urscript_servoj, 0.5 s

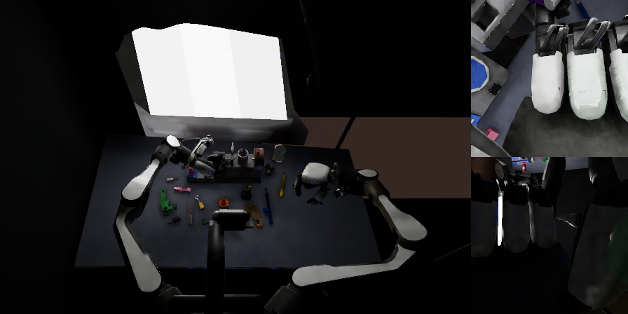R joints -37 -35 75 -73 61 23, 350 -275 174, -51 50 -70, -70 -71 1, 30, tips 30 101 69, 32 45 75, 19 75 5, 35 73 -7, 50 72 -24. L joints 18 -91 124 118 -83 89, 579 46 140, 71 -36 -61, -67 -62 -42, 90, tips 34 -136 65, 37 -20 72, 19 -76 8, 34 -74 -5, 46 -74 -24. Camera -130 -3 1137, 57 -1 -82, 0 -100 2
servoj([-0.6481, -0.6196, 1.3103, -1.2818, 1.0664, 0.4078]) # right
rq_move(174) # right
set_thumb([0.030, 0.101, 0.069]) # right
set_index([0.032, 0.045, 0.075]) # right
set_middle([0.019, 0.075, 0.005]) # right
set_ring([0.035, 0.073, -0.007]) # right
set_little([0.050, 0.072, -0.024]) # right
servoj([0.3067, -1.5877, 2.1619, 2.0543, -1.4556, 1.5556]) # left
rq_move(14) # left
set_thumb([0.034, -0.136, 0.065]) # left
set_index([0.037, -0.020, 0.072]) # left
set_middle([0.019, -0.076, 0.008]) # left
set_ring([0.034, -0.074, -0.005]) # left
set_little([0.046, -0.074, -0.024]) # left

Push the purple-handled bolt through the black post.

rq_move(180) # right
set_thumb([0.030, 0.101, 0.070]) # right
set_index([0.032, 0.044, 0.075]) # right
servoj([0.3096, -1.4582, 1.9895, 2.0536, -1.4138, 1.5353]) # left
rq_move(2) # left
set_thumb([0.034, -0.135, 0.065]) # left
